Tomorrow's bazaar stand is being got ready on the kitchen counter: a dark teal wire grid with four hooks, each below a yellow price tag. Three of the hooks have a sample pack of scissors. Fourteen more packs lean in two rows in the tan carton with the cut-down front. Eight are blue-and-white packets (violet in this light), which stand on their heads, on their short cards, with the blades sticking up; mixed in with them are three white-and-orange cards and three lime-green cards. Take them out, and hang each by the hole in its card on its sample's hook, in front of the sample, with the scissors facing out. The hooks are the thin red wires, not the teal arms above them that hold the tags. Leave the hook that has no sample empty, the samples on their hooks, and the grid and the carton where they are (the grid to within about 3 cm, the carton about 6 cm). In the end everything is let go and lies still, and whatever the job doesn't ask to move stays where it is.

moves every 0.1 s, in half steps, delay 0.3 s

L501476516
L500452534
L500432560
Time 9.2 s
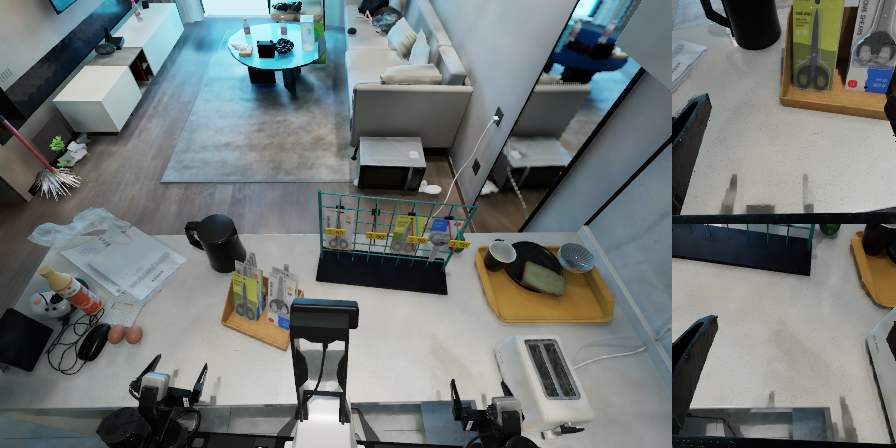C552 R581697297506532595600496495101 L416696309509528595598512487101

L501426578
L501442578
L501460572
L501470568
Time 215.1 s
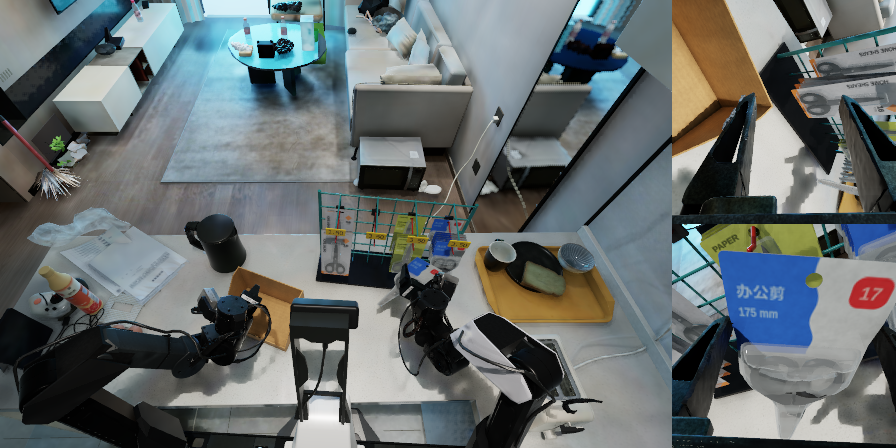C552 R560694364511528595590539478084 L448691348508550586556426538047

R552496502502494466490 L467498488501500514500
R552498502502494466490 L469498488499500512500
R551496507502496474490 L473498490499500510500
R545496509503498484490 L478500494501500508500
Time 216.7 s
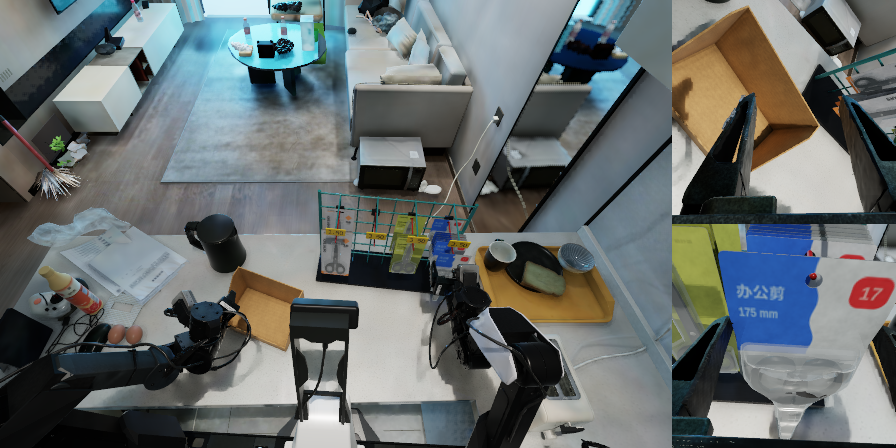C552 R581693370511520597599500489084 L435690344499550587570438537047

L496504496
L498502498
hold
hold
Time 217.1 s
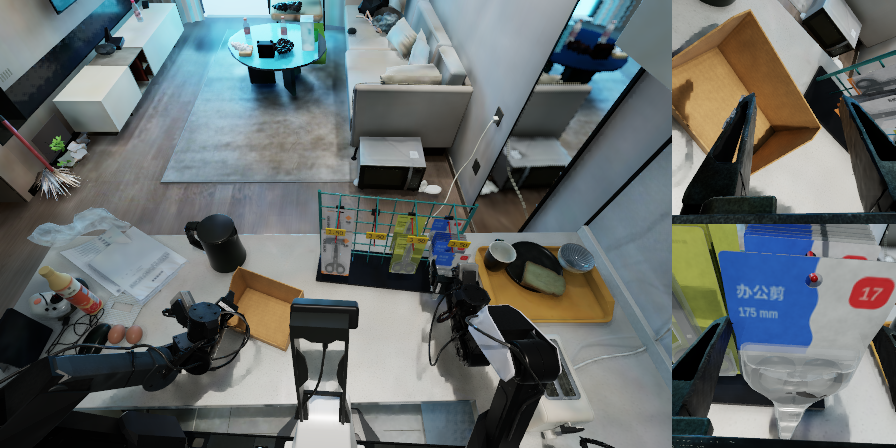C552 R581693371511520597599500489084 L434689344499550587570439536047

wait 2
R500500502
R502502504
R505506508
R505508512
R503508514
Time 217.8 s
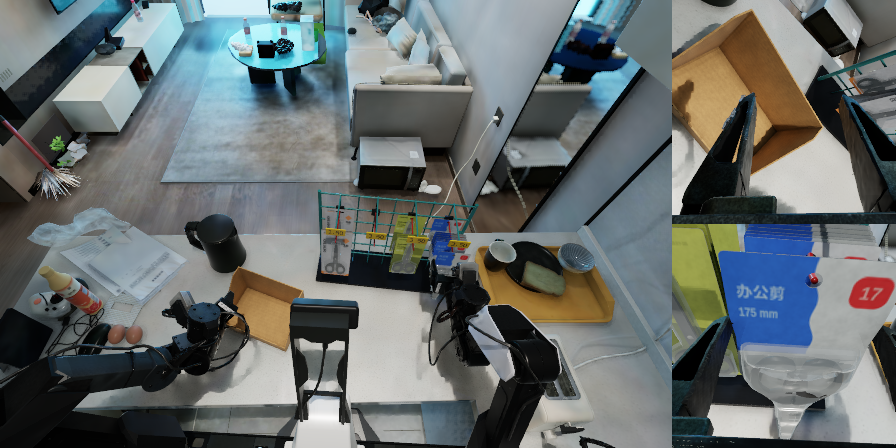C552 R581693372511520597599500489084 L434690344498550587570439536047

R501506514
R501506514
R501506514
R503504514
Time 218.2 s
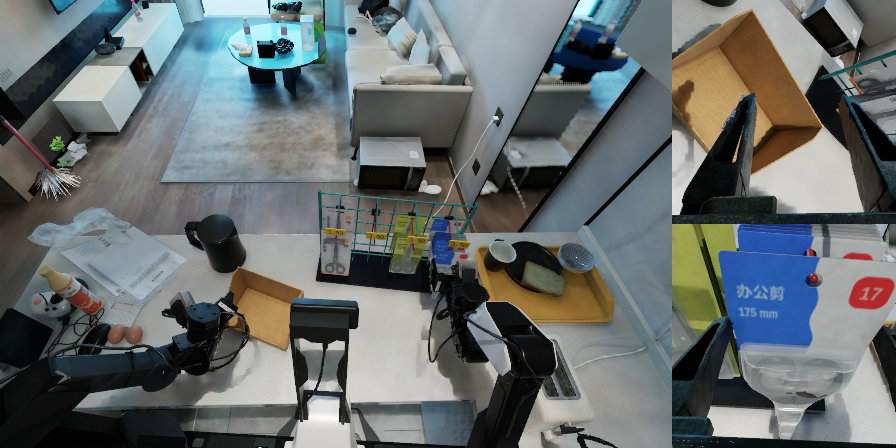C552 R581695374511521597599500489084 L434690344498550587570439536047

R503502514
R503500516
R501500516
R501500516
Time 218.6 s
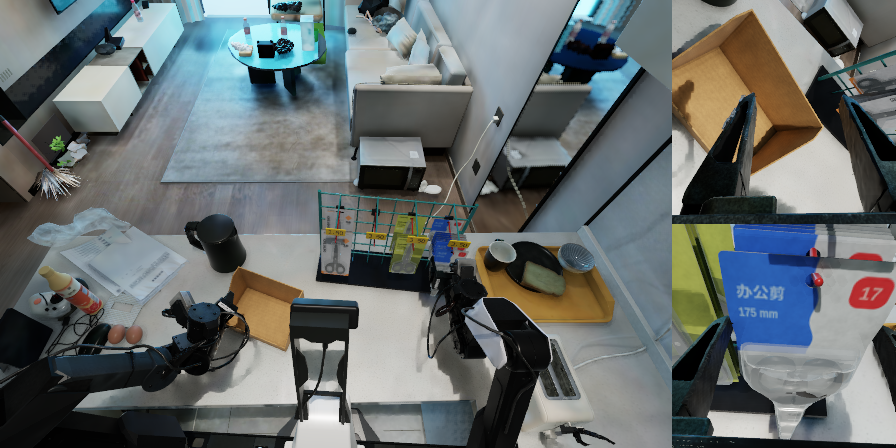C552 R582696377511520597599500489084 L434690344498550587570439536047

R501500516
R501502516
R503502514
R501504512
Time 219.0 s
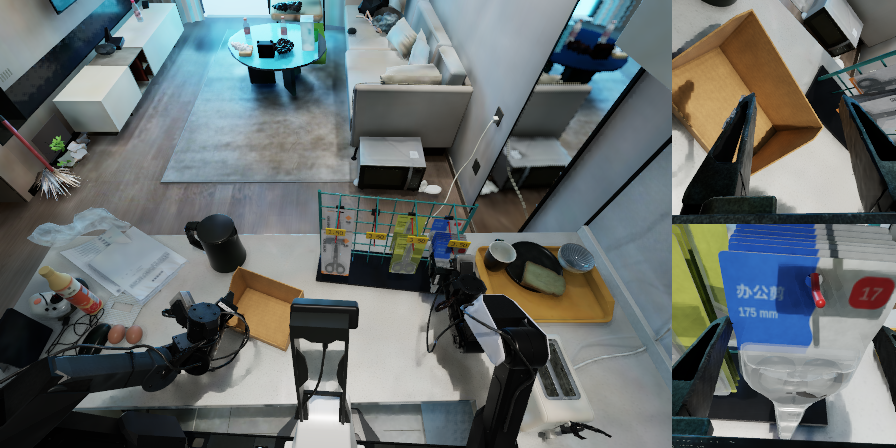C552 R582696380511520597599500489084 L434690344498550587570439536047

R501504512
R501504508
R502504504
hold
